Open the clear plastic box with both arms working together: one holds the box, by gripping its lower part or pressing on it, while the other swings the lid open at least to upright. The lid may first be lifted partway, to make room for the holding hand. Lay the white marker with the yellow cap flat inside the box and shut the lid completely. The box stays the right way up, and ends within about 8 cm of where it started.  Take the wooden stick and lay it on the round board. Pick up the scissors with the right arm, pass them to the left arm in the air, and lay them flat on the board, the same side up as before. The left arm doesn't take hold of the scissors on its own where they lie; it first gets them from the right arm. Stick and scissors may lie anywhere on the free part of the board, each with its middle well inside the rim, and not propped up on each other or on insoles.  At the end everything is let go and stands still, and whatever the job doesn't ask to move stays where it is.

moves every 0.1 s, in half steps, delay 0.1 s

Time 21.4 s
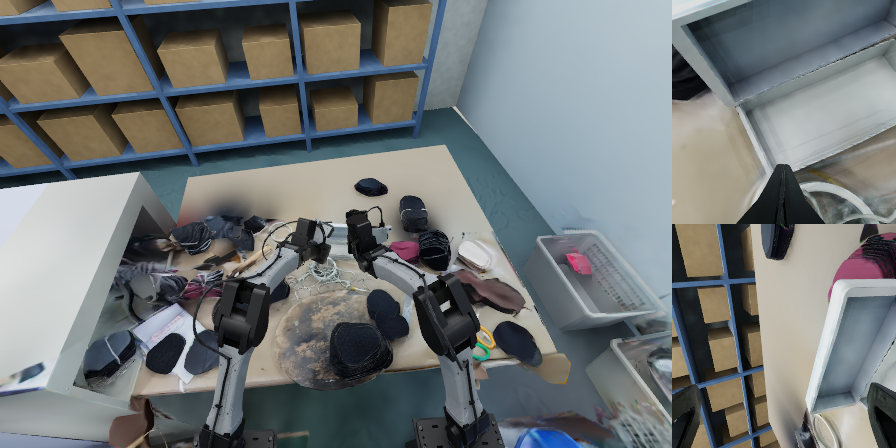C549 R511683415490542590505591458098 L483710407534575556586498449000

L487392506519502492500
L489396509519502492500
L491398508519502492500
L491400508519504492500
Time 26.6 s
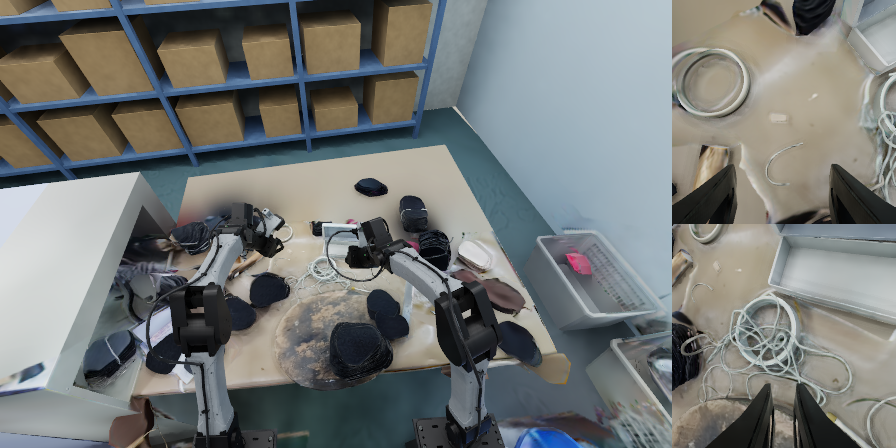C549 R504692384450578537586539533015 L439695403534581548581502441054

R492492491511452476500 L468524489491510502500
R490502485508452475500 L468530492491510502500
R486506483507452474500 L468538492491508502500
R483504483509450472500 L470548491488508502500
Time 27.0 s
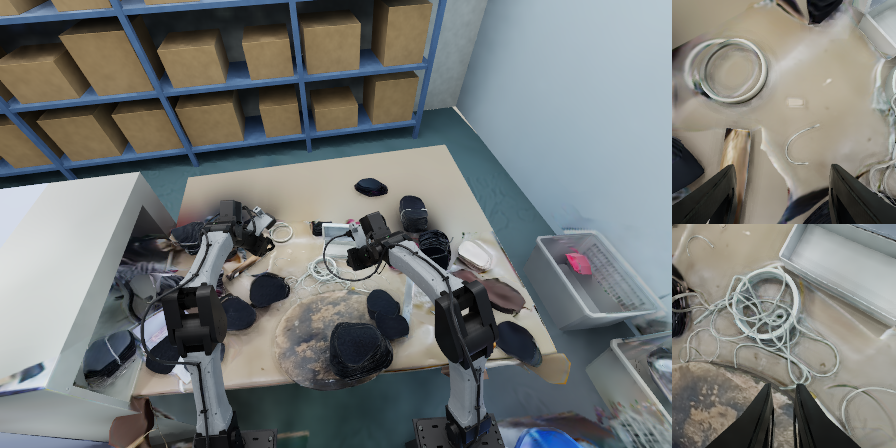C549 R504693380454585526580527553015 L432693402533582547580503439054

R483502485510450474500 L470548488487508500500
R490508488509452472500 L470548491488510502500
R497514490509452472500 L468546489488510502500
R502522493507452471500 L470546491488508502500
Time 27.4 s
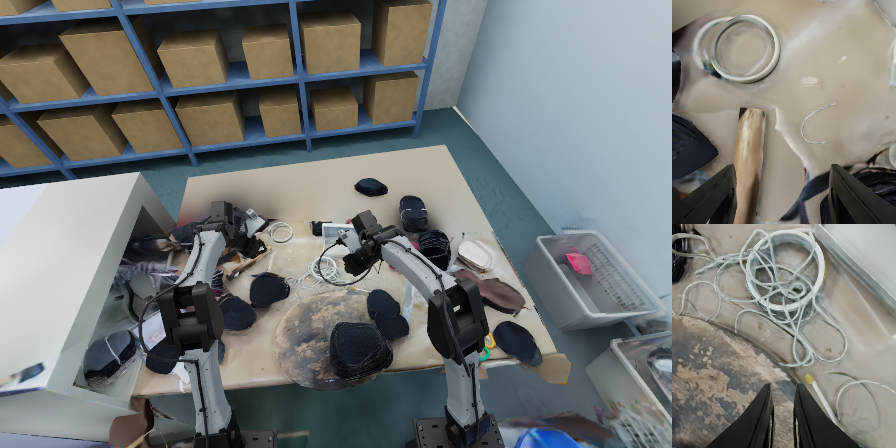C549 R503695375461591516568517572015 L425696401531584544578503438054

R506528495507452471500 L470546491488508502500
R510536500507452471500 L468546489488508502500
R514542502506452469500 L467546491488508502500
R518544503505456471500 L470546491488508502500
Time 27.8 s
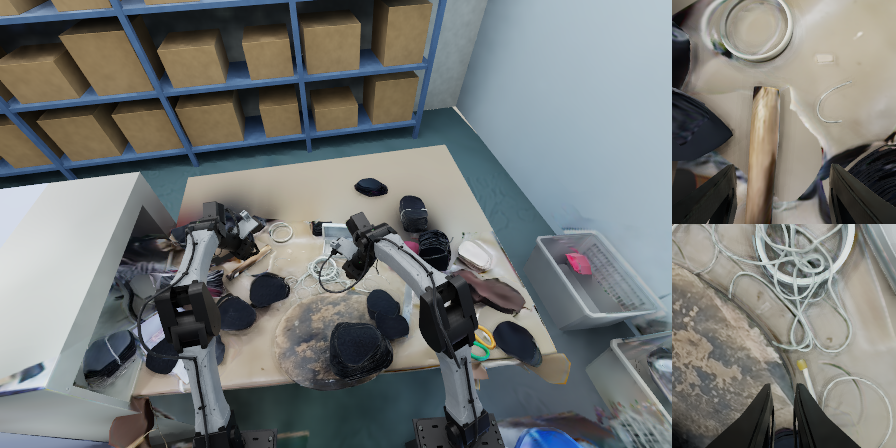C549 R504700373471595509553508584015 L420697400530586541577503437054

R518542506503460475500 L475544492490508500500
R516536507504466479500 L482544491490508500500
R510522510504476486500 L491542492490506498500
R508516507503480487500 L495540494490506498500
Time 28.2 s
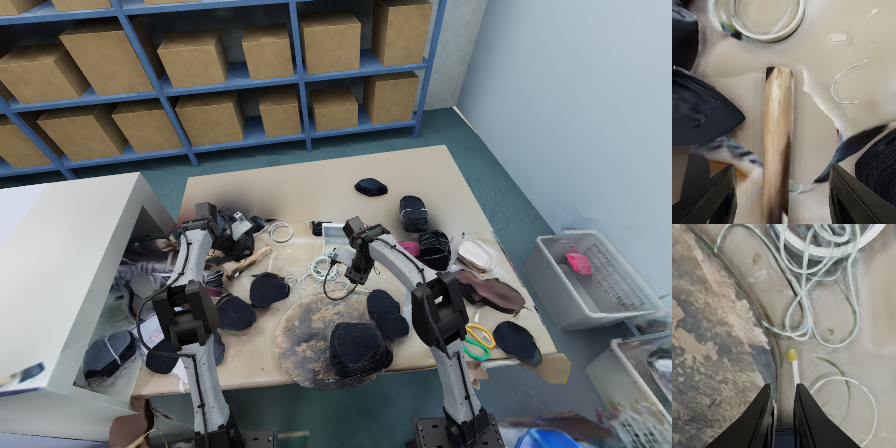C549 R507706372480598505538503592015 L415698400530587539576504435054

R507516505501482489500 L497540493490504498500
R507520505501484489500 L494540492490504498500
R507522505498484488500 L494540492490504498500
R505520503498486488500 L492542491490504498500
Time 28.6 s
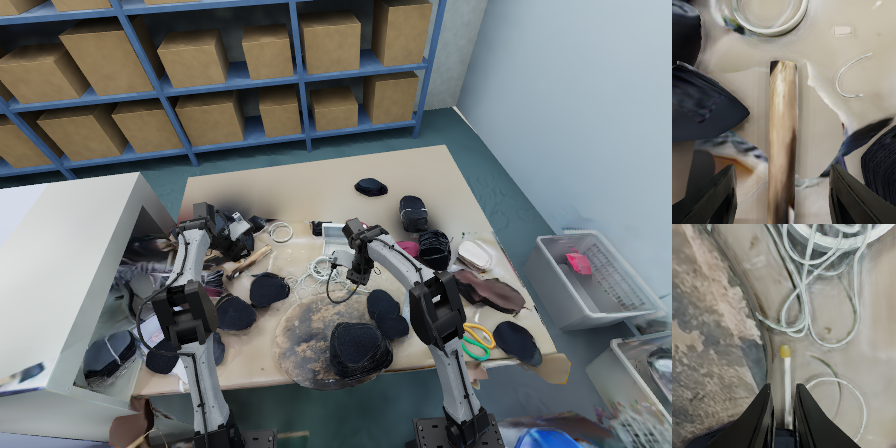C549 R509709373484599504531501595015 L413699399529587539575504434054

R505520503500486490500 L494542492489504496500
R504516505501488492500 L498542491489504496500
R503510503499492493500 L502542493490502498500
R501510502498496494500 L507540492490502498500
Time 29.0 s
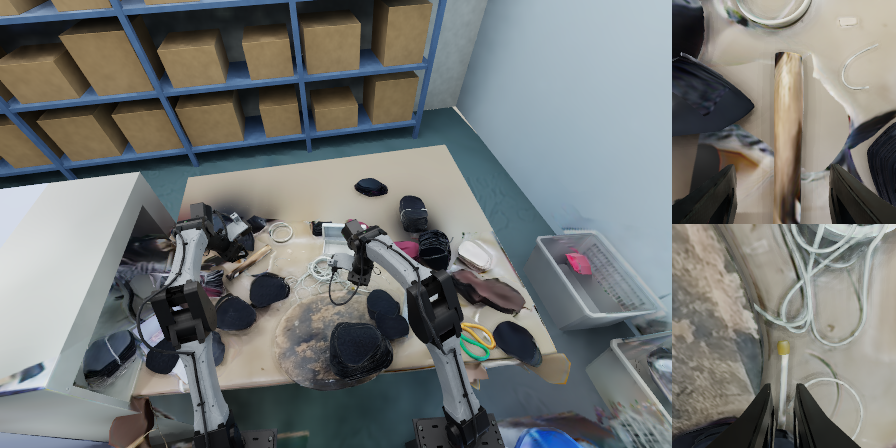C549 R510710373487599504525499597015 L411699399529588538575504434054

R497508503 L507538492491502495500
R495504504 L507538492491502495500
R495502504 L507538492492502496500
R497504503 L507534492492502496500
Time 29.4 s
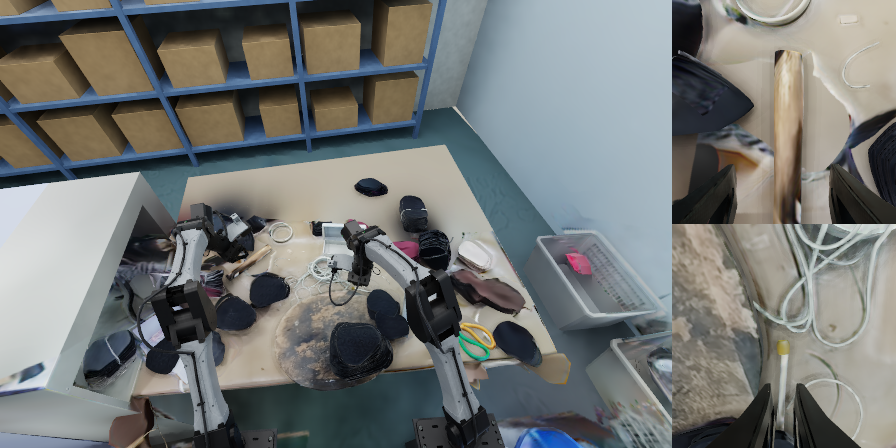C549 R510711373489599503524500597015 L411701399529588537575503433054

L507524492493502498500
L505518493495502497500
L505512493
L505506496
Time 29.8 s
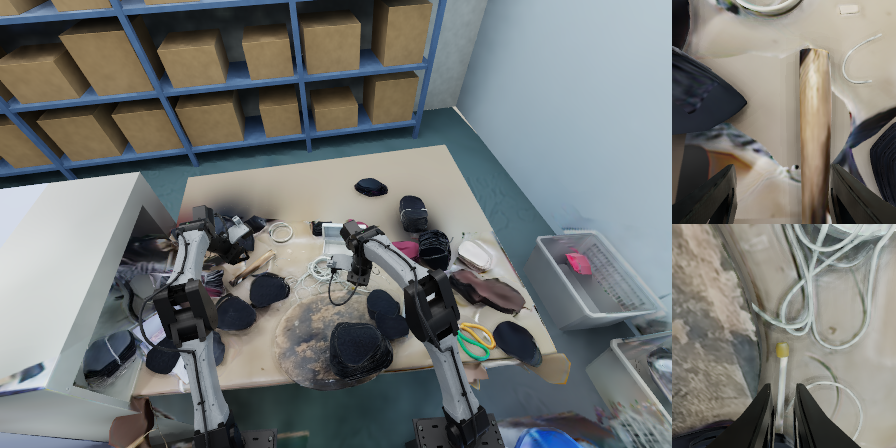C549 R509711373489599503524500597015 L412703399531589535574501433054

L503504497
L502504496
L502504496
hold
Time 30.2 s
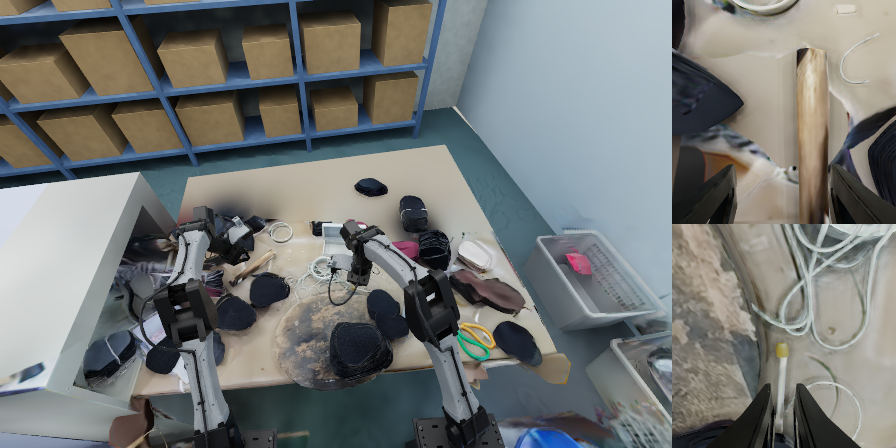C549 R509711373489599503524500597015 L412704398531589534574500433054

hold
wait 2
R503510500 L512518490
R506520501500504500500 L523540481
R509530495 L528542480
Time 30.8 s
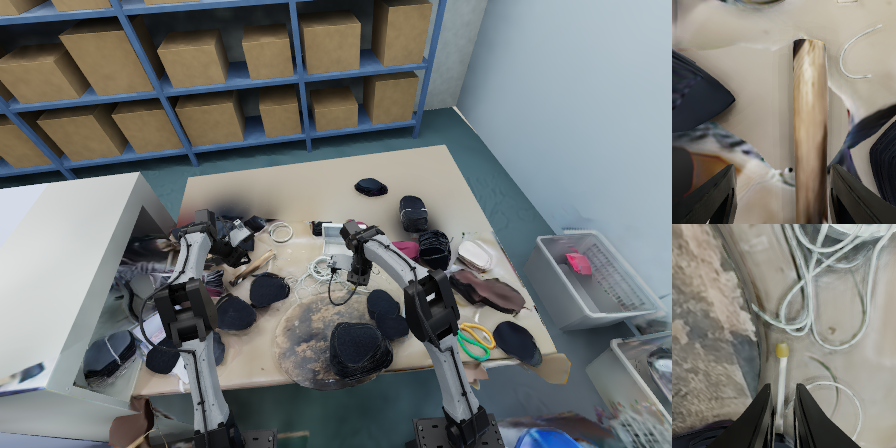C549 R509711373489599503524499597015 L413713396532590531574496433054

R511538494497506500500 L526508494508498504500
R514538492496508498500 L523480507514498504500
R512530493497506500500 L517464512514498504500
R512528493497506500500 L510472512511498504500
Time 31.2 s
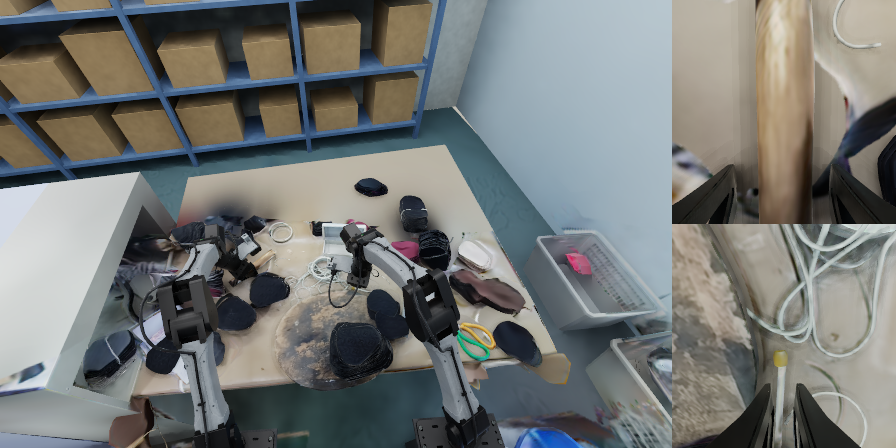C549 R509715373489599504525499597015 L416721393533590530574496432054

R512526493496506498500 L507480515508498504500
R512524496497506500500 L508486514508498504500
R512524496 L508490514507498505500
R512524493496504498500 L510492510505498503500
